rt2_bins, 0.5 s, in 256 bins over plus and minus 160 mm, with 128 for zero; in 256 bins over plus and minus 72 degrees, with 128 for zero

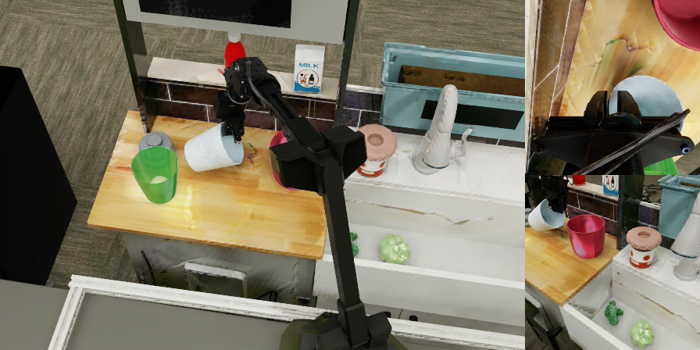R 358 238 223, 5 23 -97, -93 -36 -13, 10. Camera -338 68 1091, 57 9 -82, 16 -99 0

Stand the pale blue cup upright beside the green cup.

0 133 137 140 63 112 163 255
